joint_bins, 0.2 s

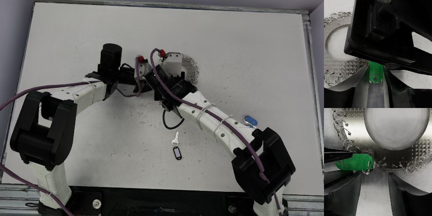R joints 43 127 95 -34 22 38, 391 -4 25, 53 -1 -85, 0 -100 1, 40. L joints -16 129 73 15 69 37, 415 35 40, 0 -97 -25, -100 -1 2, 21. Camera 158 17 767, 22 0 -97, 4 -100 1

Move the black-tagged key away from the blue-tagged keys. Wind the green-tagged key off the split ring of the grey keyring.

128 129 130 127 128 128 118 128 128 129 126 128 128 0
